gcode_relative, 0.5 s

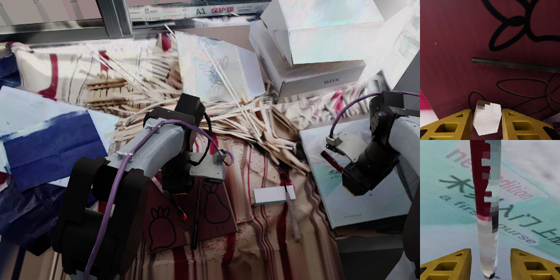R 313 -314 38, -1 0 -100, 57 -82 -1, 28. L 353 79 24, 0 0 -100, -100 5 0, 20. Camera -4 42 864, 48 -4 -88, -8 -100 0

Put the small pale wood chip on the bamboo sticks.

T1 G91 G1 X-14.4 Y55.0 Z27.0 A0.1 B0.5 C-6.9 S36.1
T2 G91 G1 X45.9 Y-5.2 Z33.4 A-2.7 B-3.5 C18.1 S8.0
